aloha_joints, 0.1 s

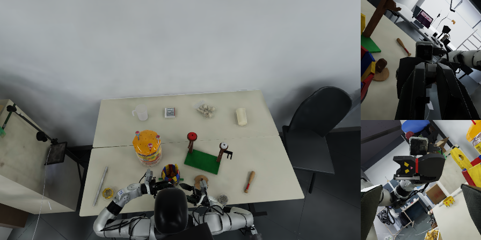R joints -19 -62 67 -21 94 -35 58, 165 -38 157, 28 84 47, 78 8 -62, 81. L joints -16 70 -6 -36 -102 31 -32, 187 23 196, 14 -99 5, -79 -8 61, 10. Camera -106 -13 1159, 57 -3 -82, -5 -100 0
[-0.276, 1.229, -0.113, -0.632, -1.774, 0.533, -0.554, 0.12, -0.333, -1.084, 1.171, -0.367, 1.643, -0.616, 1.015, 0.99]

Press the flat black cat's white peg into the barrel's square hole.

[-0.273, 1.226, -0.114, -0.628, -1.775, 0.533, -0.554, 0.00, -0.353, -1.070, 1.168, -0.392, 1.622, -0.603, 0.959, 1.00]
